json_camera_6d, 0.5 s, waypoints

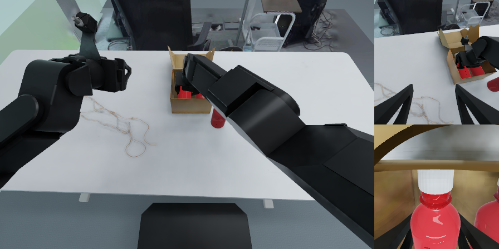R -11 -133 702, -22 40 89, 98 12 19, 51. L -179 -141 424, 19 -40 90, 98 18 -12, 60. Base. Camera 580, -2 -50 -87
{"right": {"position": [-0.011, -0.133, 0.702], "rotation": [0.027, -0.908, 0.418, 0.975, 0.116, 0.187], "gripper": 0.051}, "left": {"position": [-0.179, -0.141, 0.424], "rotation": [0.107, -0.898, -0.426, 0.977, 0.176, -0.125], "gripper": 0.060}, "base": [0.000, 0.000, 0.000]}

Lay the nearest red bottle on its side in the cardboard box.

{"right": {"position": [-0.012, -0.133, 0.702], "rotation": [0.028, -0.909, 0.417, 0.974, 0.118, 0.192], "gripper": 0.067}, "left": {"position": [-0.178, -0.141, 0.425], "rotation": [0.107, -0.902, -0.418, 0.977, 0.174, -0.125], "gripper": 0.061}, "base": [0.000, 0.000, 0.000]}
